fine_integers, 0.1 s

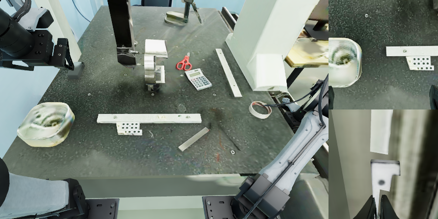R 321 -573 -62, 0 6 -100, 3 -100 -6, 7. L 274 275 311, 47 -1 -88, -1 -100 1, 98. Camera -84 5 559, 65 -3 -76, -3 -100 2
32121,-57327,-6159,-30805,-520,-1,749,27381,27454,31098,30378,-137,7541,9820

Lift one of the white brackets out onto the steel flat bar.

31917,-57110,-2234,-30690,-648,159,0,27379,27454,31100,30377,-136,7541,9820
